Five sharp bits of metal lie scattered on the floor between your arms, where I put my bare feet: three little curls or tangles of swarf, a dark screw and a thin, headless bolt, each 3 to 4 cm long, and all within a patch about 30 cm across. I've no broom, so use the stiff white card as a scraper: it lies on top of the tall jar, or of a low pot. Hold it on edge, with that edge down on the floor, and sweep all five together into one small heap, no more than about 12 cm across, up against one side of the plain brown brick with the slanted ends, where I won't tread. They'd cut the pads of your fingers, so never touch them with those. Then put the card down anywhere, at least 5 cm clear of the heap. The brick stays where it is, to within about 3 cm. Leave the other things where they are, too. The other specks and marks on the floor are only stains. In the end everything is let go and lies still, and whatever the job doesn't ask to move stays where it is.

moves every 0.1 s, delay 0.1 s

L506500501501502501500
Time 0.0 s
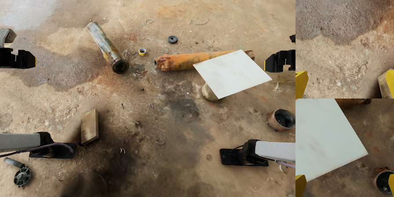C564 R620611333501590544600501496094 L378613342503590544600499496094

L512500501502505502500
L525501502504510504500
L533500502507514505500
L539498500509517506493
L540497499510517506493
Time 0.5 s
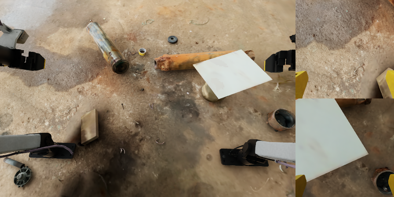C564 R620611333501590544600501496094 L387615344507588547598502482093

L529497499508512505500
L528498499508511505495
L532499501509513505495
L528498500508511504500
L528498500508511503495
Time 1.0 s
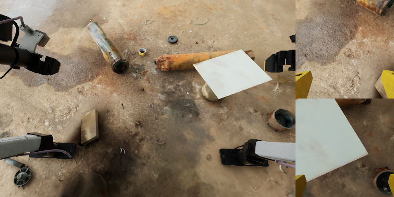C564 R620611333501590544600501496094 L403615345514583554592510461083

L532498501510512503495
L530498500509512503500
L531498500509512503495
L533496502511512503495
L533497501510512503500
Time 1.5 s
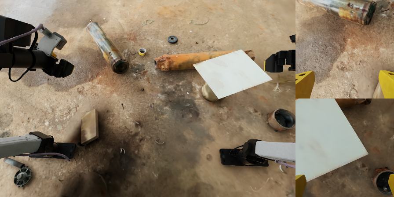C564 R620611333501590544600501496094 L418615347523577560583516447076

L533497501510512503494
L535497503510512503494
L536499504510513503500
L537502505509513504494
L539504505509513504494
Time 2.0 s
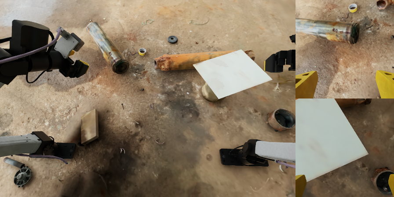C564 R620611333501590544600501496094 L435613349535568565573524436068

L540504505509513504500
L540504504509513504495
L541504504509513505495
L541504504509513505500
L541503503510514505495
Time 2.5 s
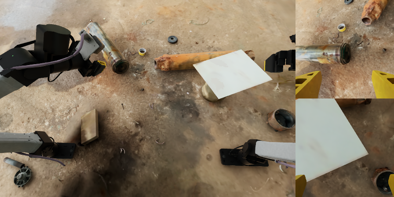C564 R620611333501590544600501496094 L453614351546560565560533427060

L542501503511514504495
L541499502511514503500
L542500501511514504500
L544499500512515504500
L542496500512514503500
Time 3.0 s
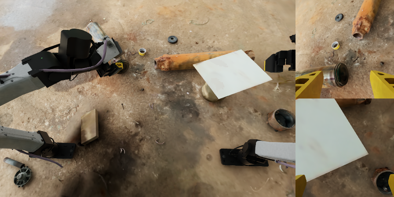C564 R620611333501590544600501496094 L470616352556553563545544423056

L543492499513515502500
L545488498514516501500
L542486497514515500500
L543488495514516501500
L546489494515517501500
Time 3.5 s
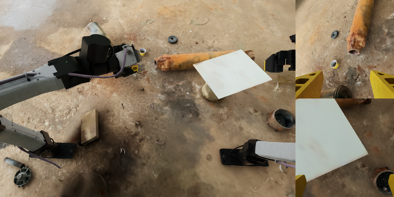C564 R620611333501590544600501496094 L486618353565546560531556423056

L541488493513516500500
L542491491514516501500
L545490491516517500500
L540489491514515500500
L540493489515515501500
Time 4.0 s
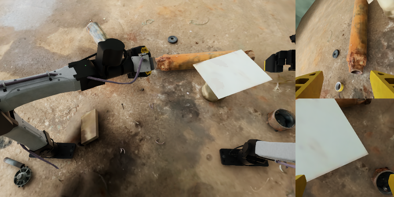C564 R620611333501590544600501496094 L502619351575538554517569429056

L543491488517516500500
L537490489514514500500
L538494486515515501500
L542493486518516499500
L535491487515514498500
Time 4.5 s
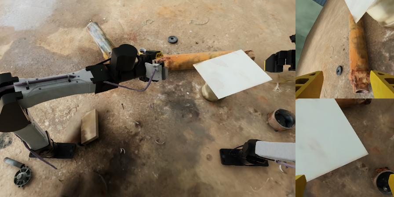C564 R620611333501590544600501496094 L515621348582531548505580440056

L536497484516515500500
L539496484518515499500
L533493486515513499500
L534498482516513500500
L537497482519515498500
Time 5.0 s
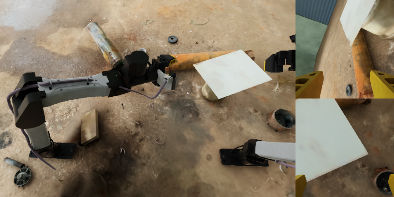C564 R620611333501590544600501496094 L528624344589523539497589455056

L542500479523516497500
L542506476523517498500
L530505480517513500500
L526502481516511499500
L525495483516510496500
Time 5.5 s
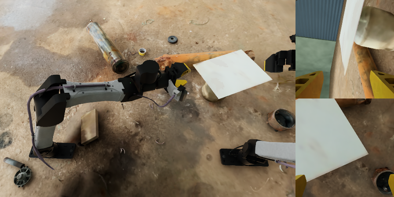C564 R620611333501590544600501496094 L540629338595515528492597476056

L525495484516510496500
L521500485513509498500
L518500487510507498500
L516497489509506497500
L515495489508506497500
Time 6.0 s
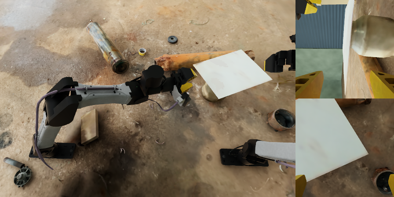C564 R620611333501590544600501496094 L546631335597509522492599491056

L514495489507505497500
L514496490506505497500
L514496490506505497500
L514497490506505497500
L511495491505504497500
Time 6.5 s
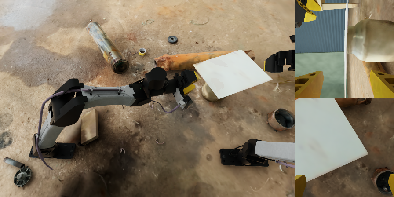C564 R620611333501590544600501496094 L550633333598507519493600497056

L509494492504503497500
L507491493503503497500
L507491493502503497500
L507491494502503498500
L507491494502503498500
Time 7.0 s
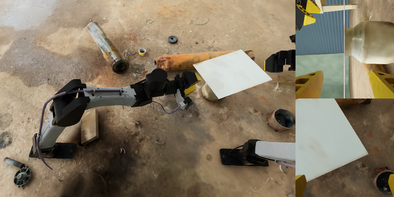C564 R620611333501590544600501496094 L551633332598506518494600500056

L505494494502502498500
L503499495
L502502498
hold
hold
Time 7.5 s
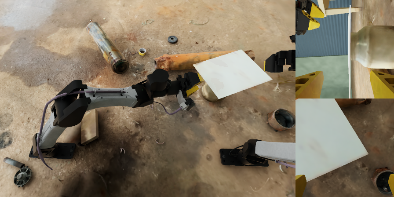C564 R620611333501590544600501496094 L552632330599504516495600502056

L499497502
L499497501
L499498501
L499498501
L499498501
L499498501
L499498501
L499498501
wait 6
L505499502
L510500502
L521501504
L527512504
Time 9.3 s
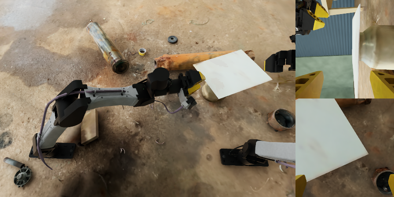C564 R620611333501590544600501496094 L554628331599501516498600503056

L522520502498500504500
L520522499498501504500
L520516498499501503500
L520512497
L517513496
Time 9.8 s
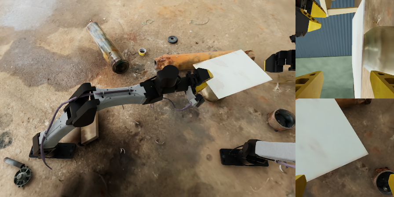C564 R620611333501590544600501496094 L562629333599502515498600503056

L513515496499500503500
L512516497499500503500
L512516498499500503500
L512516498499500503500
L512516498499500503500
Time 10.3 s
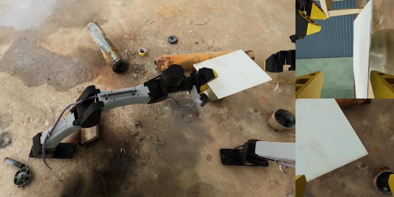C564 R620611333501590544600501496094 L566629333599502515498600503056

L511516497499499503500
L508516496499499503500
L506516496499499503500
L505516497499500503500
L504516497499499503500
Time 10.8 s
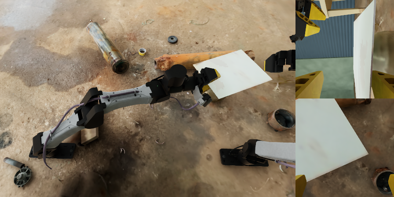C564 R620611333501590544600501496094 L568629333599501515498600503056

L504517497499499504500
L504517497499499504500
L504515498499500503500
L502510498
L500502500
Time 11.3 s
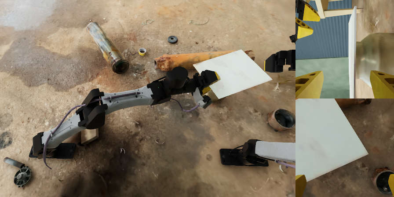C564 R620611333501590544600501496094 L569633333599505515495600502056

L500497500
L500497500
L499497500
L500497500
L500498500
L500497500
L500498500
L500498500
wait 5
L499499500500500500482
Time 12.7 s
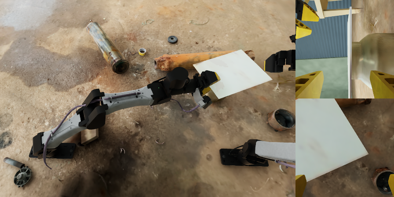C564 R620611333501590544600501496094 L569633333599505515495600502056

L500499500500500500482
L500498500500500500474
L499497500500500500482
L499496500500500500481
L500496500500500500488
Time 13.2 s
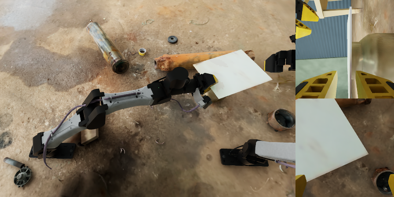C564 R620611333501590544600501496094 L569633333599505515495600502018

L500495500500500499484
L500494500501500499490
L499496500
L499496500
L500496500
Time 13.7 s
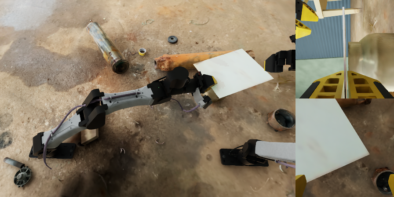C564 R620611333501590544600501496094 L569633333599506515494600501001

L498487499
L496477499
L487463496
L478447493501500497499
L480449493501500497499
L486456495501500495499
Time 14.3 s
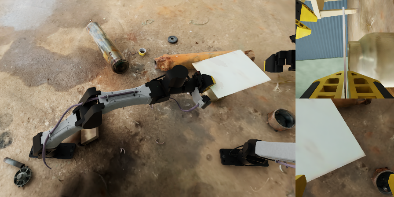C564 R620611333501590544600501496094 L567630332599509515491600501001

L492475498501500497499
L495493499
L495498499
L495498499
L496494499
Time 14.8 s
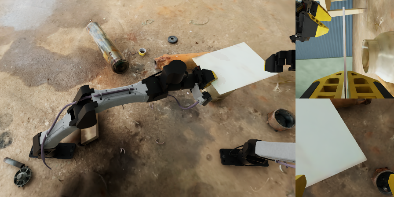C564 R620611333501590544600501496094 L565623331599506515493600502001

L496485500
L497483500501500497499
L498487500
L499496501
L500504501
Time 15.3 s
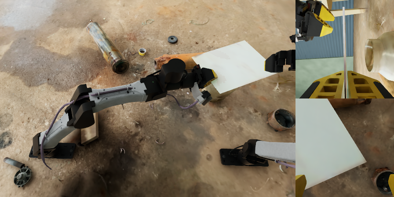C564 R620611333501590544600501496094 L564620331599504515495600502001

L501506501
L501506501
L501505501
L501505501
L501505501
L501505501
L501505501
L501505501
L501504500
L501504500
L501504500
L501504501
L501504501
L492499502495498501499
L484495503491496502499
L475487505484494502499
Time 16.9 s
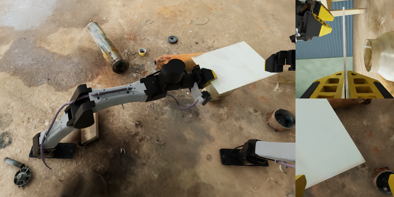C564 R620611333501590544600501496094 L563622331599507515493600500001

L468466507481491499499
L462451509479488496499
L460450511478487495499
L460459511476486496499
L461471510475486497499
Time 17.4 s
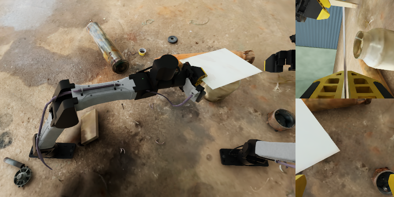C564 R620611333501590544600501496094 L553618332596516522490596474001

L461478508475486498499
L460479506475486497499
L458477504475486496499
L457476503475485495499
L456477501476485495499
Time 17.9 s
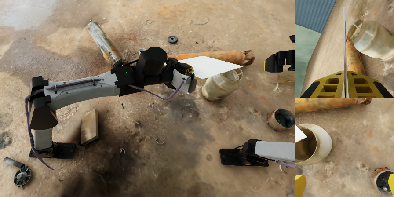C564 R620611333501590544600501496094 L538614334591528531494583444001

L456479499476485495499
L456483496476485496499
L456485494476485495499
L456487492476485495499
L456489490475486495499
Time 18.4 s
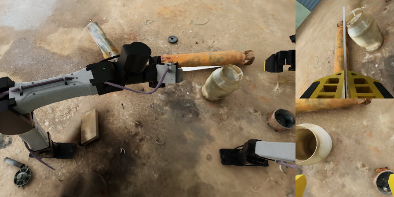C564 R620611333501590544600501496094 L522611332585539536505561421001

L457491488475486495499
L458492486476485495499
L460495484476485495499
L462497482476485495499
L465500480476485496499
